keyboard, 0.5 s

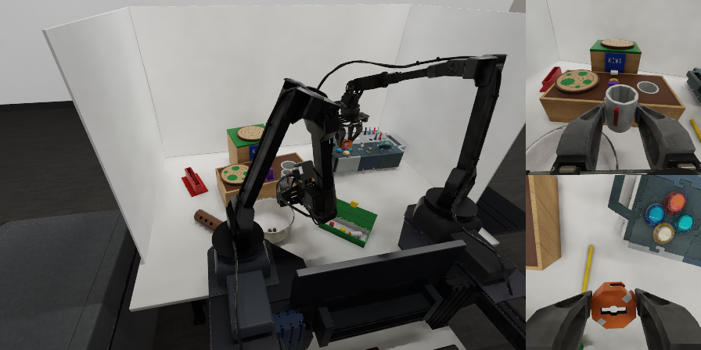R 313 477 860, 0 100 0, 91 0 42, 44. L 81 506 656, -39 17 90, 91 -3 40, 37. Camera 664, 0 59 81, 100 0 0

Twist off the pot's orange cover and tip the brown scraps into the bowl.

R> x44 L> d31 r1 w51 e8 x37
